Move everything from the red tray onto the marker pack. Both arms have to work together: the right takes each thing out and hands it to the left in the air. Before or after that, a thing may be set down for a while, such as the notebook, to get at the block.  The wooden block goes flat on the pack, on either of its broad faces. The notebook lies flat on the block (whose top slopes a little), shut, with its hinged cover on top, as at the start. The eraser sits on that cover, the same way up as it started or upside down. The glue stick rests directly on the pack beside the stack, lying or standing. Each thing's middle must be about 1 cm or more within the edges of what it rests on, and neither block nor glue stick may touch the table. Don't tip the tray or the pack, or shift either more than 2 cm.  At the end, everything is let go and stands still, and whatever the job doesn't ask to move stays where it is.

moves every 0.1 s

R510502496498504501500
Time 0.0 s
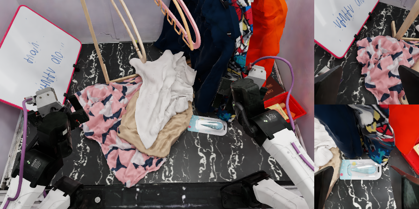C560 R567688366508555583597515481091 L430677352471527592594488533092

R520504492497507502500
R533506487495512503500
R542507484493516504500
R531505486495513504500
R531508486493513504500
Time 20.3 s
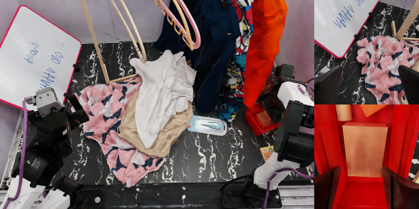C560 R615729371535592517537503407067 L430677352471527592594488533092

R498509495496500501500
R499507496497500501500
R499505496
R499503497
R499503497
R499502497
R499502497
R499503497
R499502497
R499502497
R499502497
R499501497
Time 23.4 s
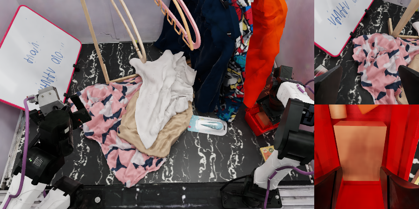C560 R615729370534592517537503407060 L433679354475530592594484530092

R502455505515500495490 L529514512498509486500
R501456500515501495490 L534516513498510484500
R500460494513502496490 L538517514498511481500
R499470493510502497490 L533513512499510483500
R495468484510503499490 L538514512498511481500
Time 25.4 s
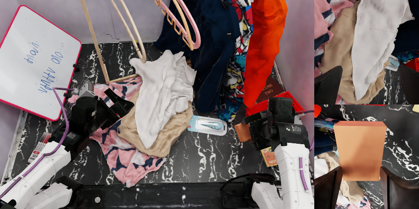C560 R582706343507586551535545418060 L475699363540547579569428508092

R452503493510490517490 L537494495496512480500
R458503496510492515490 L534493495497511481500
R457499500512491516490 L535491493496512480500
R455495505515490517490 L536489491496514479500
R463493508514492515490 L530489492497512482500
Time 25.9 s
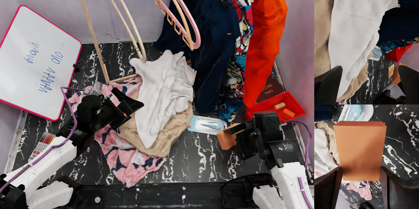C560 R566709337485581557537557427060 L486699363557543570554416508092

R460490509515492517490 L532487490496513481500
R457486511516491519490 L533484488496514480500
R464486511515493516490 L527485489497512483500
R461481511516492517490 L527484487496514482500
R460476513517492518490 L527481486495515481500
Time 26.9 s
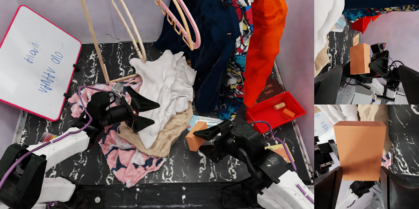C560 R538705336445555563529583453060 L504695356587525542520404517092

R461448515522496523490 L526458480496521478500
R464446513521497522490 L522457482498519481500
R469445512520498521490 L519457485500517483500
R477451511518500518490 L514463488502513487500
R481454509516500517490 L509471491503509491500
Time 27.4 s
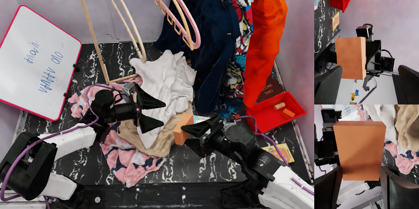C560 R526694337433535565517593467060 L510687352596512526506403523092

R485458507515501516490 L506478494504506494500
R486462505513500515490 L504482496504505495500
R488464504512500514490 L504483497504504496500
R491468505511501512490 L504484497504504496500
R493470504510501511490 L503486498504503497500
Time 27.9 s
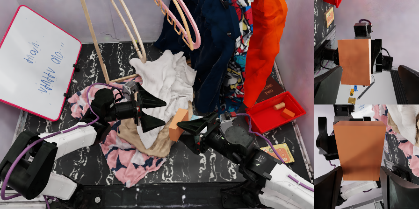C560 R522688338429525566509596474060 L511684351597508522504402522092

R493471503510500510490 L502491498503502498500
R493472502509500511490 L501497499
R493472502509500511490
R493472501509500511490
R495474501508500510490
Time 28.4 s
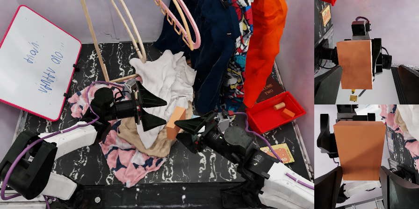C560 R520686338428520566505597477060 L511682350598506521502402519092

R497476502508501509490
R499478502507501508490
R499480502506501507490
R499481501506501507490
R499482501506501506490
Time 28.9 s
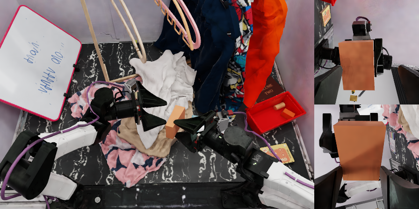C560 R519685338428518567504598478060 L511682350598507521502402519092

R499482501506501506490
R499485501505501505490
R500488501504500504490
R500492500502500503490
R500496500
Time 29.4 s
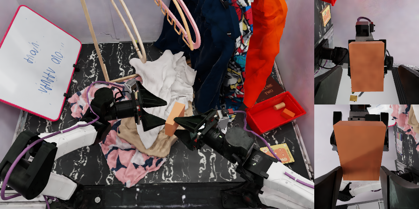C560 R519681339427511568499598483060 L511682350598507521502402519092

hold
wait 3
L504501498499502499500
L508501496499505499500
R500502499 L512500494499507498500
R500502499 L514497493500508496500
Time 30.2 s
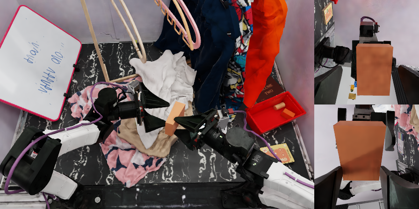C560 R519680339427511568498599483060 L514685350598508518504403522092

R500502499 L513493492501508496500
R500502499 L511491491501507496500
R500503499 L508490492502506496500
R500503499 L506490493502505496500
R500503500 L504492495502504497500
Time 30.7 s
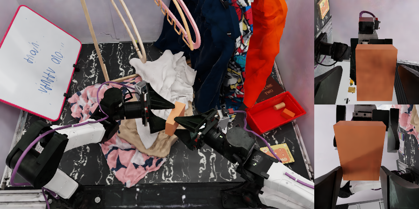C560 R519680338427510568498599483060 L518684348599506512503403522092

R500503500 L502493496501503498500
R500503500 L501493497502502498500
R500502500 L500493497502502498500
L500494497501502498460
L500494497501502498460
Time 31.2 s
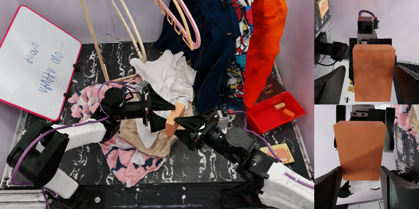C560 R519681338427512568499598482060 L518684348599505512503403522071

L500494497501502498466
L500496497501502499487
L500496497501502499488
L500496498501502499488
L500496498
L500496498
R500498501501500500520 L500497498
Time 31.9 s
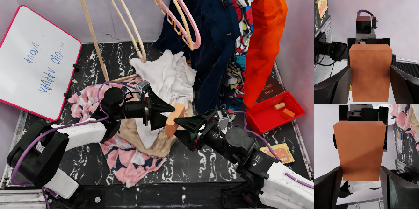C560 R519681338427512567499598482060 L518683348599505511502402522060

R499499500501500500520 L500497498
R500499501501500500517 L500497498
L500501502
L500504504499497501490
L500504504499497501490
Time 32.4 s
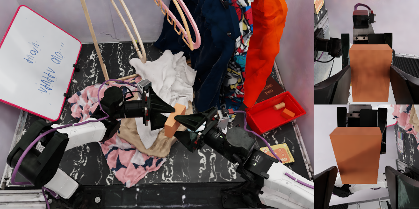C560 R519680338427511567499598483078 L518681346600503507501402520060

L500504504499497501490
R504501499501501500500 L495506507500495502490
R508502499501502500500 L490507508500494503490
R512508501500505497500 L483510512503492505490
R516513504499507495500 L477512513505491508490
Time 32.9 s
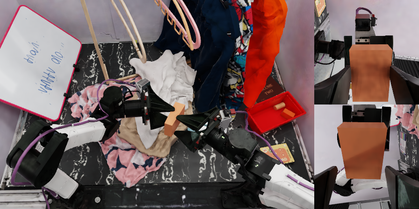C560 R521678338427508568496599485078 L517682349599504511502402519060

R519524510495511488500 L471516515509489511490
R521535516492514482500 L469520514511488514490
R523542519489517477500 L469526513512489517490
R525540519488517476500 L468532513512490519490
R529536519488518475500 L467535513512490521490
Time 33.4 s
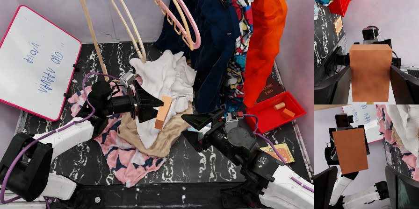C560 R527687342440523577509597477078 L507684356596514526513401505060

R532536518488518475500 L466534512512491522490
R537537516488519474510 L464530510512492523490
R540536513487519473510 L463526510513492523490
R543533511487518473508 L461522510513493524490
R545531509487518473500 L460518510514494524490
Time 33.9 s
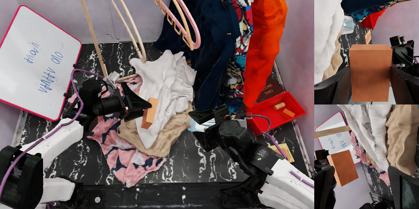C560 R537697348465546581526588461087 L495693360586531539537407494060

R549529505487517473500 L457515508514495525490
R552528502487517472500 L455515505513496526490
R555525499487517472500 L454515501512497526490
R557522497487517472500 L453515499510498527490
R560520493486516472500 L451515495509499527490
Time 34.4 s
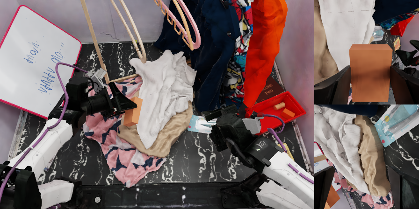C560 R552705351494563578538573444087 L480696364572546551561422484060

R562517491485516472500 L449515492507499528490
R563514488485516472500 L448516487506500529490
R561512486484515473500 L448517483504501529490
R547509486487511478500 L461514484502502522490
R547508485487511478500 L462516482500503522490
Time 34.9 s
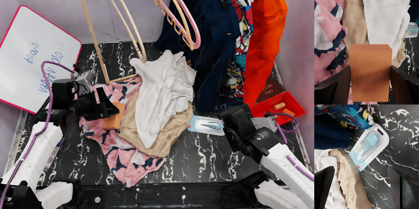C560 R568710350522572566541555427087 L463700362555561557581445481060

R548507483487512478500 L461518480498503522490
R545505485489511480500 L465514482498503519490
R548505483489512479500 L462514479498503520490
R549506480488512478500 L461515477497504520490
R546506480488511479500 L464514477497504519490
